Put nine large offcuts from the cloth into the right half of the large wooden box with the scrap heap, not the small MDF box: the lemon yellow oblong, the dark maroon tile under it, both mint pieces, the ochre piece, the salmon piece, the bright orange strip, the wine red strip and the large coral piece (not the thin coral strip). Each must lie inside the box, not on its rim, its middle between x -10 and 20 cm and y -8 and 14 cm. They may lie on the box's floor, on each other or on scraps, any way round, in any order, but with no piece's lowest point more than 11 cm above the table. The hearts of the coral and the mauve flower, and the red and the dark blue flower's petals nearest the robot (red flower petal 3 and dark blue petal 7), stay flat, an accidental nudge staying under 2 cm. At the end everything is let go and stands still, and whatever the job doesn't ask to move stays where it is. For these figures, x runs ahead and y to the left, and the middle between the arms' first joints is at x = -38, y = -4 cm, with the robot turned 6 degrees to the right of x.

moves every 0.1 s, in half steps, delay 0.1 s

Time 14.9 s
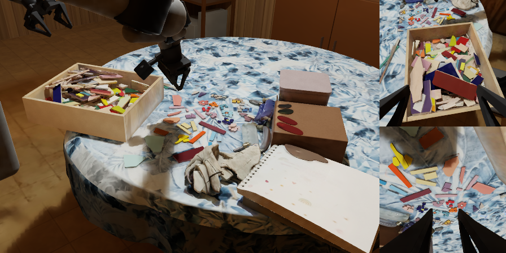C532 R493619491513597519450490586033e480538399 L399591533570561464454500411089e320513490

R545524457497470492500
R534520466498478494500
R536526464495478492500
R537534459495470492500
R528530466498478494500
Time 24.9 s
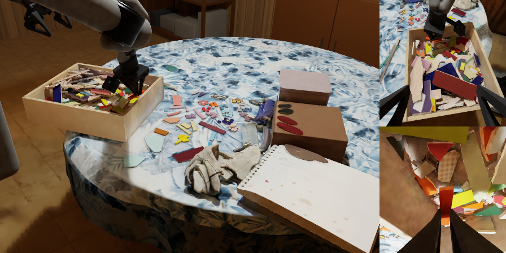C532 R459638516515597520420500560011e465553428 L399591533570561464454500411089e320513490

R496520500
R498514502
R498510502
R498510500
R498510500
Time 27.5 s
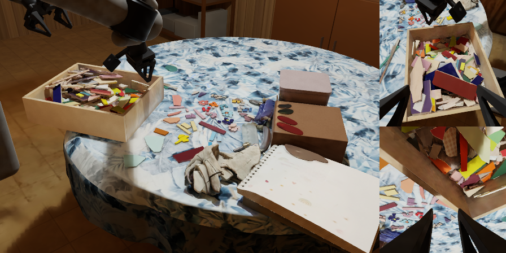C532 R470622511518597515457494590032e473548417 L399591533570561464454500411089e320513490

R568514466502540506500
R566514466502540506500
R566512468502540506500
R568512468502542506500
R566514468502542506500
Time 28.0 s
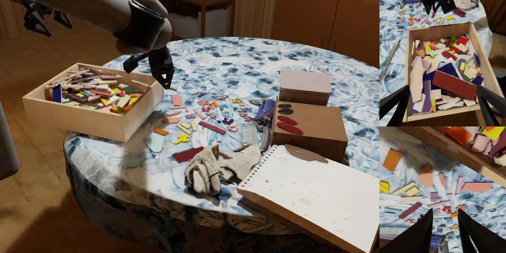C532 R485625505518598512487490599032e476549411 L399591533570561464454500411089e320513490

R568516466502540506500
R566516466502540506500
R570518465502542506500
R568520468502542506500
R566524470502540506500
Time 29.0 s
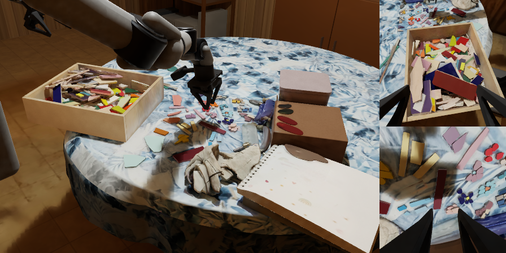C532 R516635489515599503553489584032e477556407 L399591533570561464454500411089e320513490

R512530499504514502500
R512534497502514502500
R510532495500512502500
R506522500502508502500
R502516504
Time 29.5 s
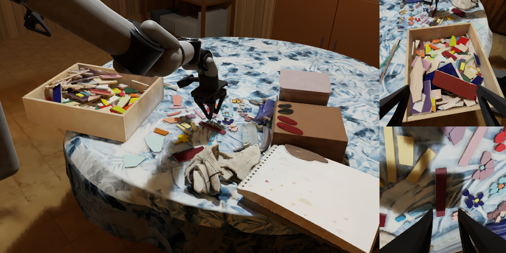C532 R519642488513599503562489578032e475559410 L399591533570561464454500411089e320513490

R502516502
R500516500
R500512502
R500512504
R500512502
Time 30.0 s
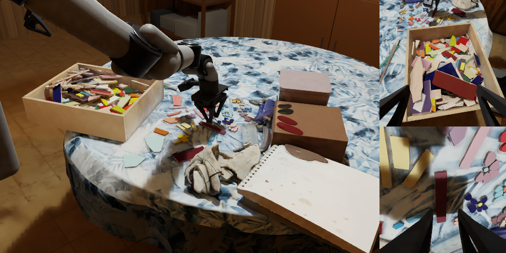C532 R519645488513599503563489577032e474561411 L399591533570561464454500411089e320513490

R500510502
R500506502
hold
hold
hold
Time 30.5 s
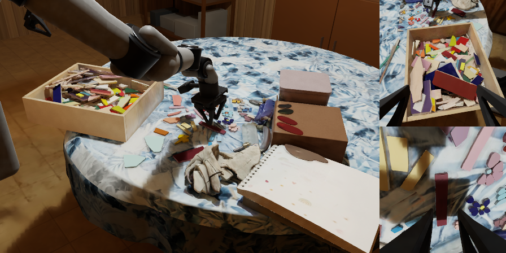C532 R519647488513599503563489577032e473562412 L399591533570561464454500411089e320513490

R502504502
R500510500
R500512498
R498514498
R500512498
R498510498
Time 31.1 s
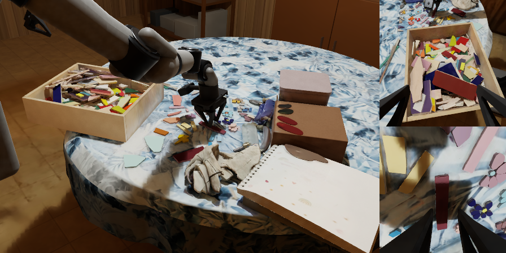C532 R519649488513599504563489577032e473563413 L399591533570561464454500411089e320513490

R498508500
R500508500
R500508500
R500506500
R500506500
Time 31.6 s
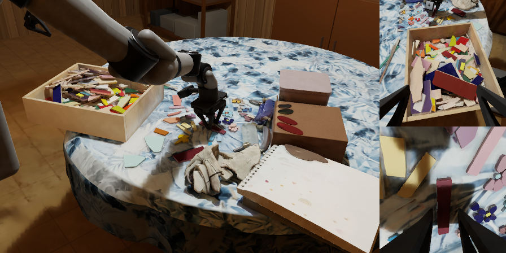C532 R519651488513599503563489577032e472564413 L399591533570561464454500411089e320513490

R502504502
R502504500
R500504500
R500504500
R500506500
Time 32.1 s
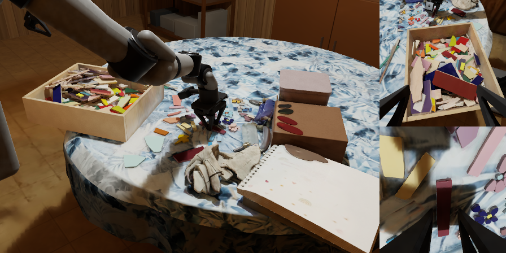C532 R519651488513599504563489577032e472564414 L399591533570561464454500411089e320513490

R500506500
R500500500
hold
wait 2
R500502500500500500489
R500504500500500500489
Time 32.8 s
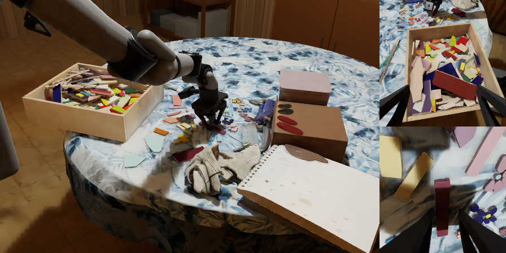C532 R519651488513599504563488576028e472564414 L399591533570561464454500411089e320513490

R500502500500500500488
R500502500500500500494
hold
hold
hold
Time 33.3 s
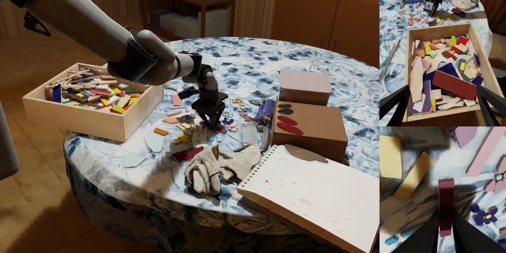C532 R519652488513599504563489577017e472564414 L399591533570561464454500411089e320513490

hold
R500502500500500500483
R500502500500500500483
R500500500500500500484
R498500498500500500484
R498500498500500500484
R500500500
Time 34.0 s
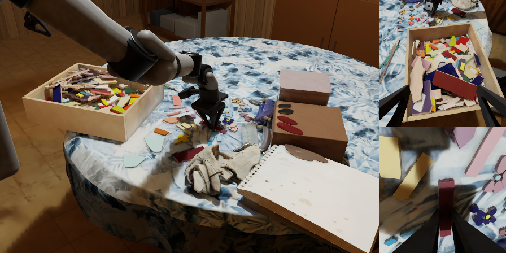C532 R519652489513599504563488577016e472564414 L399591533570561464454500411089e320513490

hold
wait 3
R502480496498502500490
R503460488496504500490
R490440499496498500490
R481426517500490498490
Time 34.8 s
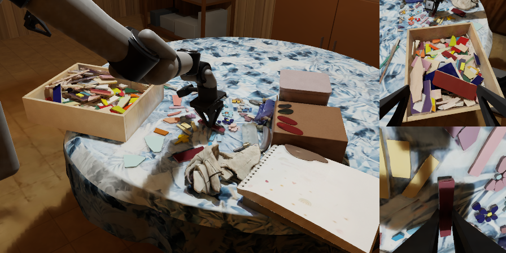C532 R517647487513599502564490577016e473562412 L399591533570561464454500411089e320513490

R454418537502476498490
R437418546502468498490
R427420553504464496490
R425420555504464496490
R421426555502464496490
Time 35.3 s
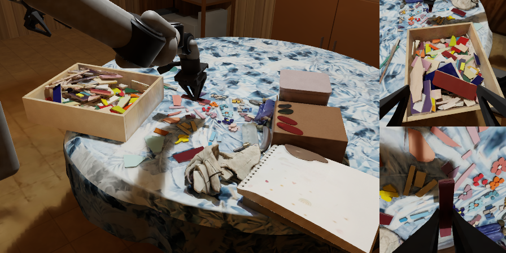C532 R503630498514599508544486589016e476555409 L399591533570561464454500411089e320513490

R422428557502464496490
R416430560502462498490
R410430562502460498490
R425442551502468496490
R436454540502474496490
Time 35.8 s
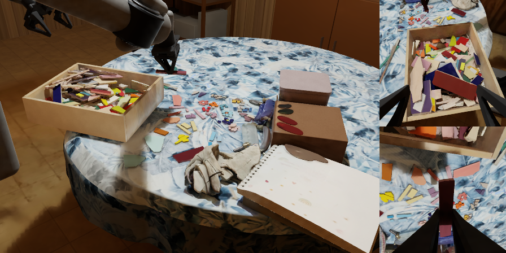C532 R483613513512598515513483598016e475548414 L399591533570561464454500411089e320513490

R442460534500476498490
R461472523500484498490
R458476529500484498490
R450478533500480498490
R438474540500476496490
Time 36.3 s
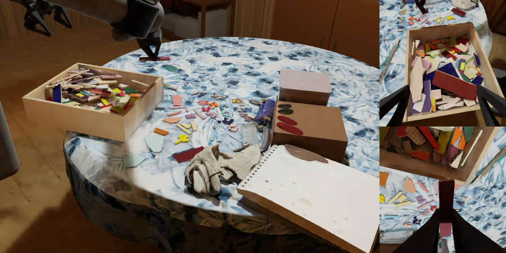C532 R472607519510598517499483599016e472545419 L399591533570561464454500411089e320513490

R456478529502484498490
R467512522502484498490
R475546518500480496490
R469562520500478498490
R465568514500476500490
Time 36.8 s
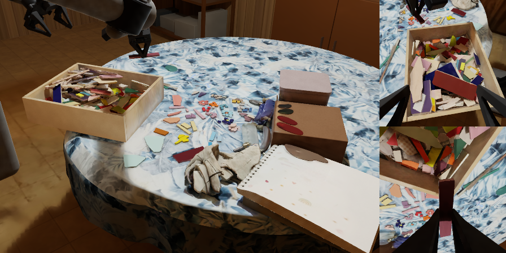C532 R462612526509598520480482596016e468547425 L399591533570561464454500411089e320513490

R477568512500476498490
R488574505500478498490
R492552503500486500490
R490548503500488500490
R492548505502488498490
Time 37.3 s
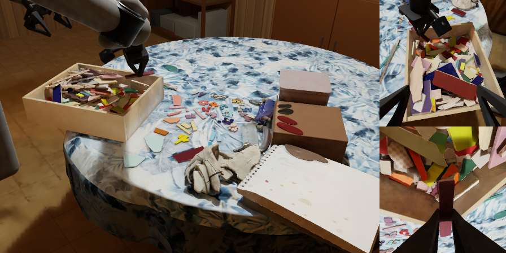C532 R459626528506597522465481592016e464553429 L399591533570561464454500411089e320513490

R492552503500490498490
R494542498498492500490
R494530500
R494524504
R496522502
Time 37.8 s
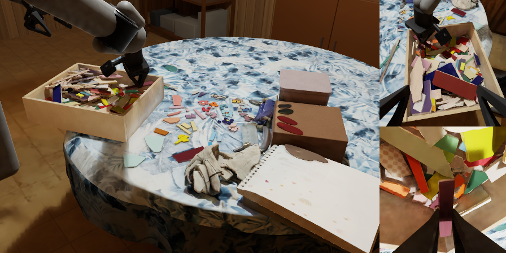C532 R458636528506597522460482590016e461556432 L399591533570561464454500411089e320513490

R496518502
R496510502
R498508502
R498508502
R498510502
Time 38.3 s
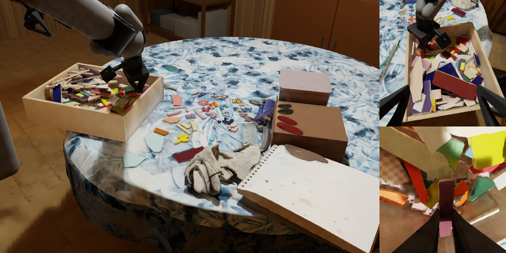C532 R458641528506597522460482590016e459558433 L399591533570561464454500411089e320513490

R498510502
R498508502
R498504502500500500514
R498500502500500500512
R500500502500500500511
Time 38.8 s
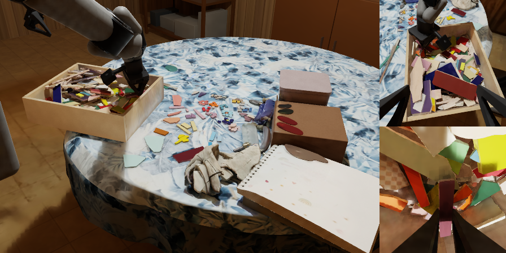C532 R458643528506597522460482590026e458559433 L399591533570561464454500411089e320513490

R500500502
hold
hold
hold
hold
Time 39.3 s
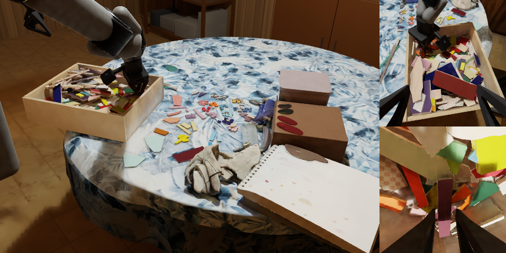C532 R458643528506597522460482590026e458559433 L399591533570561464454500411089e320513490

hold
R512480493498502498500
R523462484496506496500
R527438478496514500500
R528428472494522504500
R527432456493530510509
R531440446493534514509
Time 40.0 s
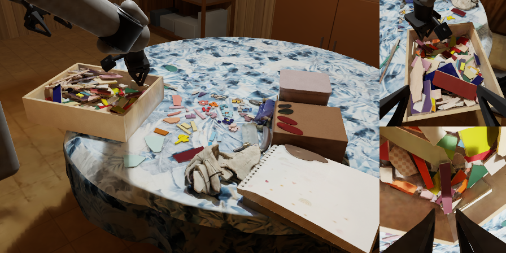C532 R460630525504598519471483594028e465555427 L399591533570561464454500411089e320513490

R538462431493536514505
R541478425493536514500
R531490446495524508500
R527500446495524508500
R524504436493530514500
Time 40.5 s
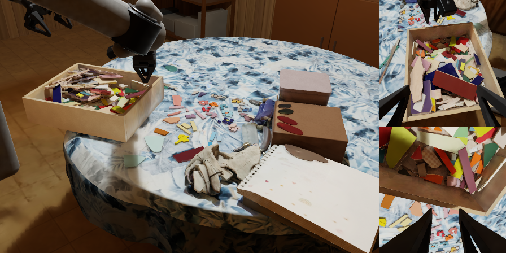C532 R466622511497599516498484599034e474552414 L399591533570561464454500411089e320513490

R519506447495522512500
R530520444493524510500
R526522436493528512500
R519516449495522510500
R527524446495526510500
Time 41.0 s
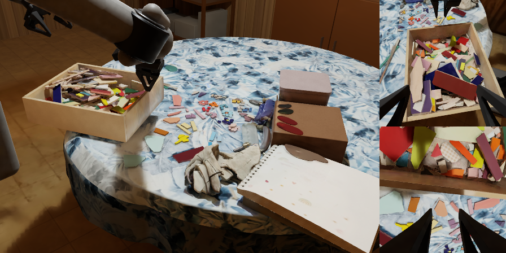C532 R472625497489599512521490597034e478552402 L399591533570561464454500411089e320513490

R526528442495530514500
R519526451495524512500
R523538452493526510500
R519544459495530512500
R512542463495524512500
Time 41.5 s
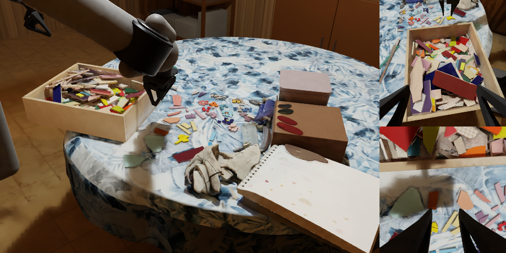C532 R477631487483598512541496591034e480554395 L399591533570561464454500411089e320513490

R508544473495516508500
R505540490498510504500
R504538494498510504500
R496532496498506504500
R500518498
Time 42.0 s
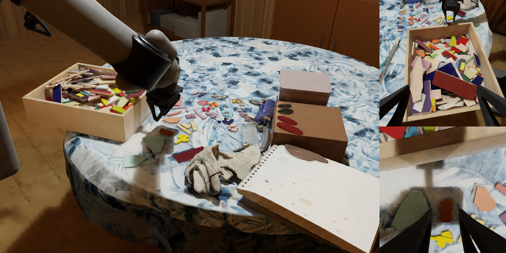C532 R478641483479597512551501586034e479559393 L399591533570561464454500411089e320513490

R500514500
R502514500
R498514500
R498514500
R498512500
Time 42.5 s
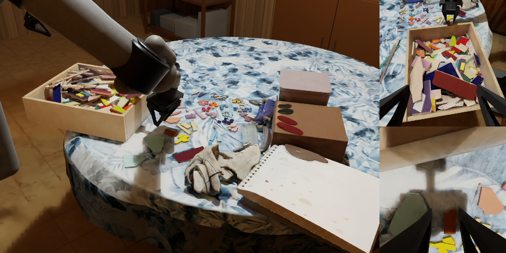C532 R478644483478597512552501585034e478561394 L399591533570561464454500411089e320513490

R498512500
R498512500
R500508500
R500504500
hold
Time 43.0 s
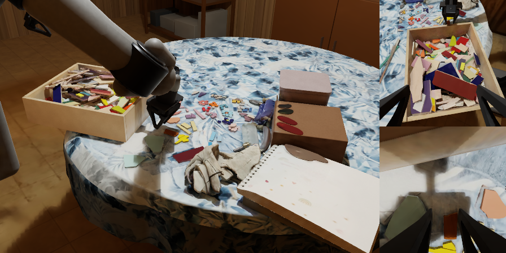C532 R478647482478597512552501585034e478562394 L399591533570561464454500411089e320513490

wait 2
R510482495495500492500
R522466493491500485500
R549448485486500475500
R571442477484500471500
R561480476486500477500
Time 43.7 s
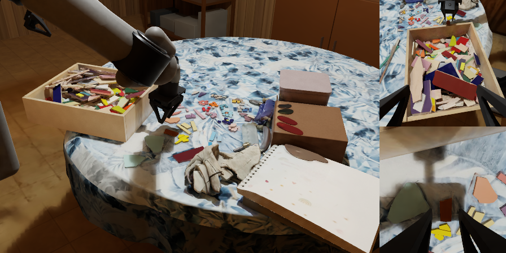C532 R484640482489599506552500586034e479558395 L399591533570561464454500411089e320513490

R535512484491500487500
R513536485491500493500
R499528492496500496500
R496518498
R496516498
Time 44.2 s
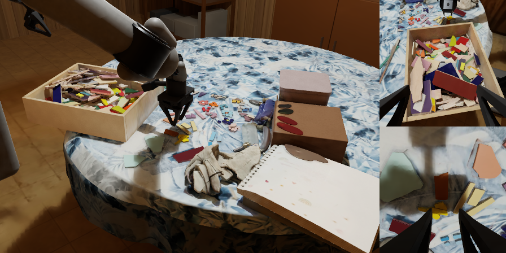C532 R491642479500600501552499586034e479555397 L399591533570561464454500411089e320513490

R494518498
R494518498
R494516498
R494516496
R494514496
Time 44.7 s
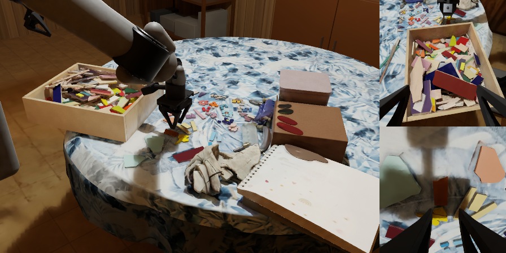C532 R491645479500600501552499585034e478557398 L399591533570561464454500411089e320513490

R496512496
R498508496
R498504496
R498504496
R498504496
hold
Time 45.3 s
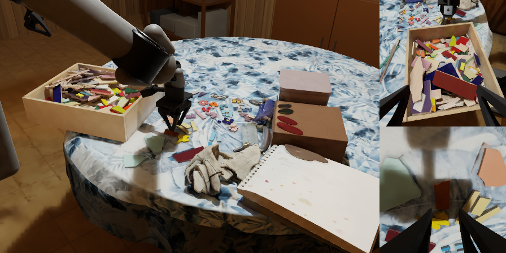C532 R490647479500600501552500585034e478558398 L399591533570561464454500411089e320513490

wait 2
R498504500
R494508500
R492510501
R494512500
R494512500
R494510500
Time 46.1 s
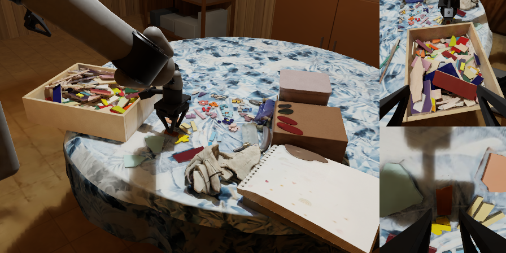C532 R489649479500600500552500585034e477559399 L399591533570561464454500411089e320513490

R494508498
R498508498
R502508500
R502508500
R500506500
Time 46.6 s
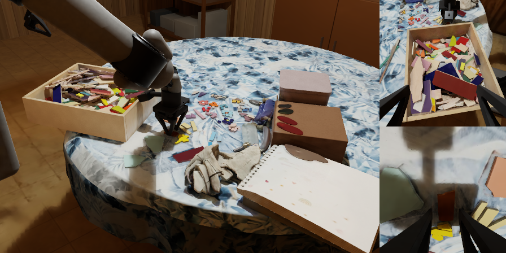C532 R488651479500600500552500585034e477561399 L399591533570561464454500411089e320513490

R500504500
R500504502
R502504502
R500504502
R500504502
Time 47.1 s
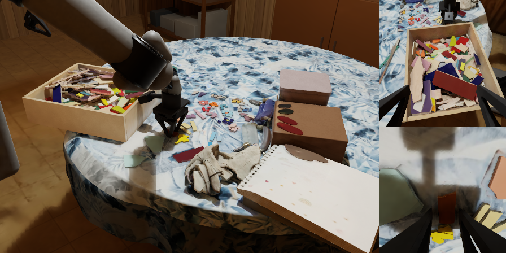C532 R488652479500600500553500585034e477561399 L399591533570561464454500411089e320513490

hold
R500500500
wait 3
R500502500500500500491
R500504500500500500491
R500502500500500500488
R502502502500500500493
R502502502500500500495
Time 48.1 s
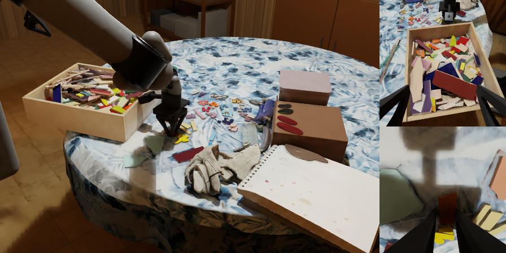C532 R488652479500600500552500585022e477561399 L399591533570561464454500411089e320513490

hold
hold
hold
R502502502502500500479
R502502502502500500479
R500502502502500500481
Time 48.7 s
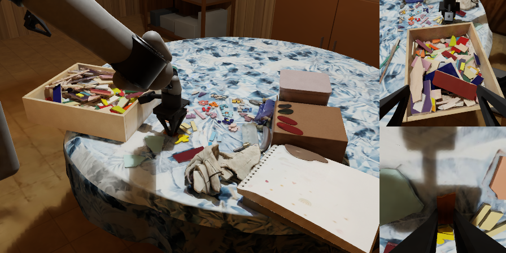C532 R488652479500600499552500585019e477561399 L399591533570561464454500411089e320513490

R500504500500500500481
R500502500500500500481
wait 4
R506484494
R511464487496502502490
R506440498
R507422512500504500490
R482410539506504500490
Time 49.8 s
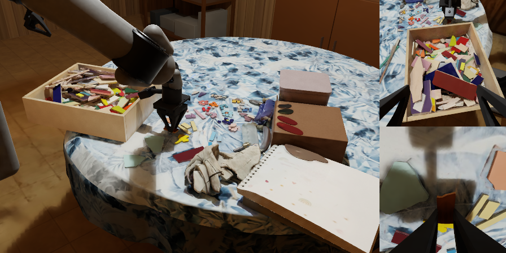C532 R488646478499600498553502585019e478558399 L399591533570561464454500411089e320513490

R463408552506506500490
R448412567506506498490
R437416578506504500490
R439440574506502500490
R444462564
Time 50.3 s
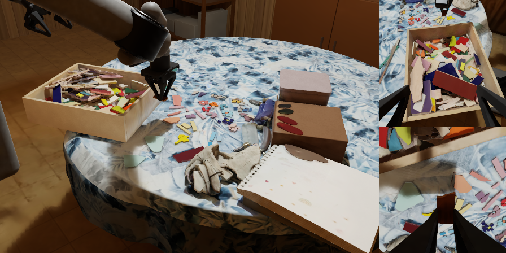C532 R477625494501600503558496582019e477551407 L399591533570561464454500411089e320513490

R452474557502502500490
R470480538
R465490542504502500490
R461500549
R454504557502504500490
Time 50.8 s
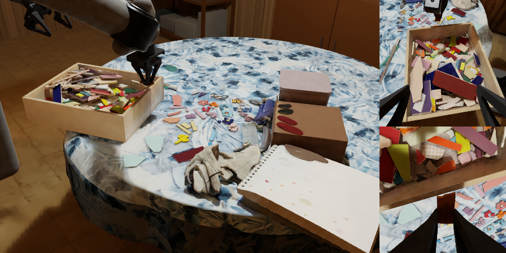C532 R469622504502600505559495580019e472551417 L399591533570561464454500411089e320513490

R459500543
R460512539504502502490
R465526542
R457538549502506500490
R462516537
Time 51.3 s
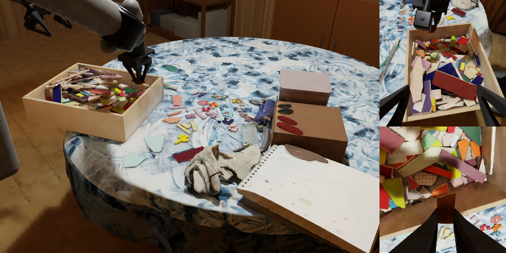C532 R459627516503600507562493578019e463556428 L399591533570561464454500411089e320513490

R468524528
R479538523
R479548521
R475528520502500504490
R483518517
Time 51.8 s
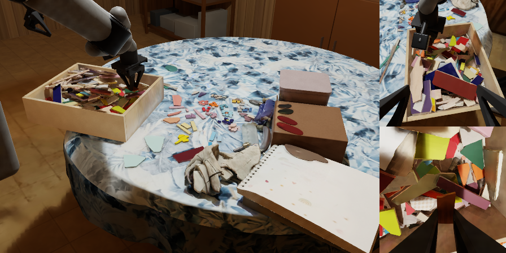C532 R453636521503600507563493577019e456560435 L399591533570561464454500411089e320513490

R495520510
R496524504
R496518504
R494510506
R496508506
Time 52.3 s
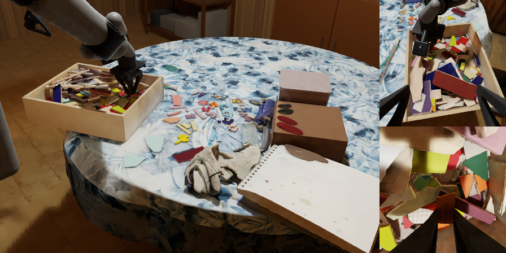C532 R452640522503600508563492577019e453562436 L399591533570561464454500411089e320513490

R498508504
R500510504
R500510504
R498510502
R496504502500498500514
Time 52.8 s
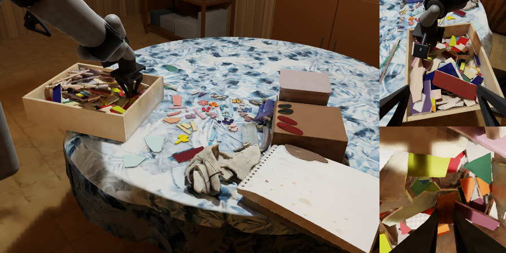C532 R452643522503600508563492577019e452563437 L399591533570561464454500411089e320513490

R498500502500498500512
R500500502500500500510
hold
hold
hold
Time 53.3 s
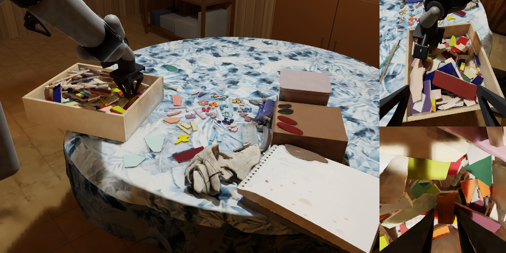C532 R452643523503600508563492577029e453563436 L399591533570561464454500411089e320513490

hold
R507482491498502502500
R515464483496504504500
R527438478496502504500
R540426475498502504500
R560428466503498508529
R577436455503498510529
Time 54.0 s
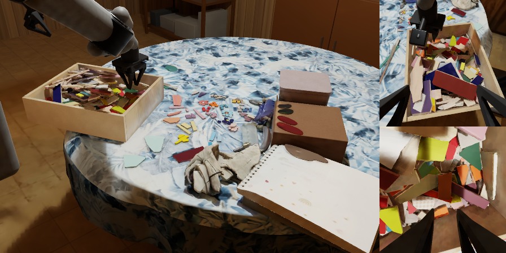C532 R455631519498600508563495578035e459559432 L399591533570561464454500411089e320513490

R589460450503498508517
R583480453502498506500
R561490458503498508500
R558506460501498508500
R558520462503496510500
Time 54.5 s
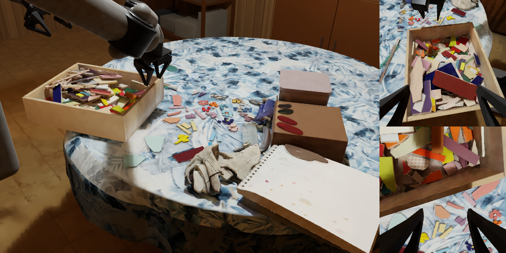C532 R473623510492599511561496579057e471555418 L399591533570561464454500411089e320513490

R553530458501498510500
R552544461501500508500
R544552469503498508500
R536556472501498510500
R523536480500500506500
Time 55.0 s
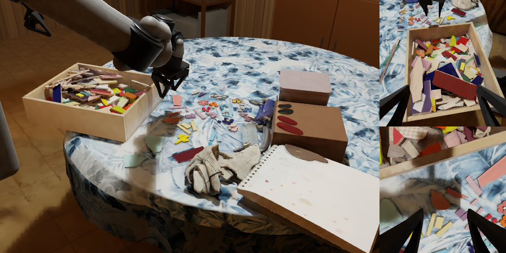C532 R485633502483598513558499582057e475559410 L399591533570561464454500411089e320513490

R513532491500500504500
R506532500
R504534500502500504500
R500532496
R502518500
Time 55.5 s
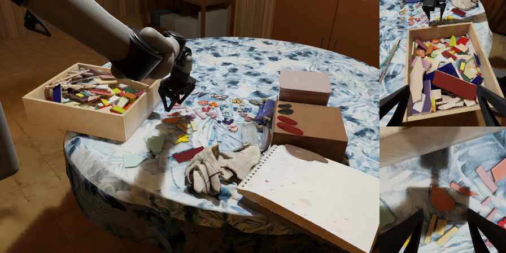C532 R488642499480597513558501581057e474563410 L399591533570561464454500411089e320513490

R500512502
R500510506
R500512504
R500512502
R500510502
